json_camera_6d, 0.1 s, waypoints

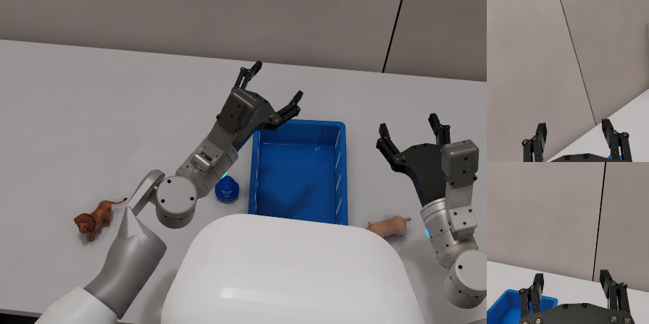R 254 -55 1054, -20 -85 49, 98 -20 6, 72. L 53 -124 1075, 59 -72 37, 79 60 -12, 72. Camera 1132, 0 -55 -84
{"right": {"position": [0.254, -0.055, 1.054], "rotation": [-0.044, -0.496, -0.867, 0.978, -0.196, 0.063], "gripper": 0.072}, "left": {"position": [0.053, -0.124, 1.075], "rotation": [0.133, -0.361, -0.923, 0.795, 0.595, -0.118], "gripper": 0.072}}

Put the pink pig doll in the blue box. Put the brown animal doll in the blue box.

{"right": {"position": [0.256, -0.049, 1.059], "rotation": [-0.099, -0.512, -0.853, 0.962, -0.269, 0.050], "gripper": 0.072}, "left": {"position": [0.037, -0.116, 1.078], "rotation": [0.133, -0.361, -0.923, 0.795, 0.595, -0.118], "gripper": 0.072}}
